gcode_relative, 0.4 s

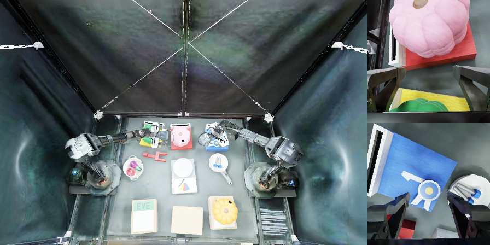R 216 -209 106, -1 0 -100, -91 -41 1, 63. L 251 107 82, 26 -64 -72, -94 0 -34, 65. Camera -227 4 1244, 44 0 -90, 1 -100 1

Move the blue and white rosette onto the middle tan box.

T1 G91 G1 X-0.8 Y-0.5 Z-21.4 A0.0 B0.0 C0.0 S62.1
T2 G91 G1 X0.2 Y0.0 Z0.1
